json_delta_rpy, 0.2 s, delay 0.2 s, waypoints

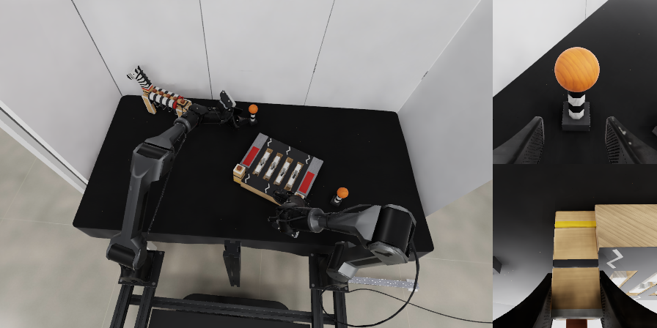R 204 -201 62, 57 -29 -77, 44 90 0, 31. L 554 -2 63, 43 -76 -50, -87 -49 0, 47. Camera -158 -24 922, 50 0 -87, 3 -100 2

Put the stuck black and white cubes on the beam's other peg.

{"right": {"position": {"x": 0.0, "y": -1.6, "z": -1.1}, "rotation": {"roll": -0.7, "pitch": -0.2, "yaw": 0.1}, "grip": 0.46}, "left": {"position": {"x": 17.5, "y": -33.0, "z": -19.4}, "rotation": {"roll": 0.5, "pitch": 0.4, "yaw": -0.5}, "grip": 0.46}}
